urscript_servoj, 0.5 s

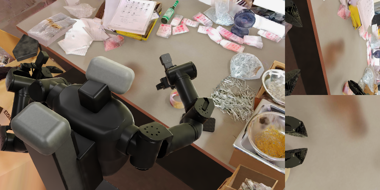R joints -69 -14 69 -72 -51 60 14, 571 57 68, 28 45 -85, 85 -52 0, 25. L joints 32 8 60 -140 0 46 -78, 272 440 162, 75 -33 -58, -39 -92 1, 92. Camera -513 -576 1517, 52 37 -77, 58 -82 0
servoj([-1.2021, -0.2417, 1.2117, -1.2502, -0.8822, 1.0480, 0.2504]) # right
rq_move(187) # right
servoj([0.5568, 0.1470, 1.0416, -2.4464, 0.0046, 0.7975, -1.3531]) # left
rq_move(0) # left

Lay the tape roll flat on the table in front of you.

servoj([-1.1637, -0.5022, 1.1869, -1.5368, -0.9339, 1.0795, 0.2565]) # right
rq_move(131) # right
